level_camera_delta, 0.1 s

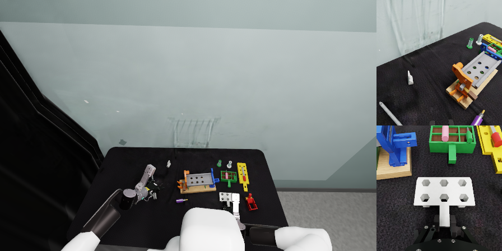R 282 1171 454, 4 64 77, 100 0 -5, 16. L -143 1019 519, 46 62 64, 81 0 -58, 23. Camera 1197, 2 71 70, 100 -3 0

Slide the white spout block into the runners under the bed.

R498489501500500500484 L500500500500500500501
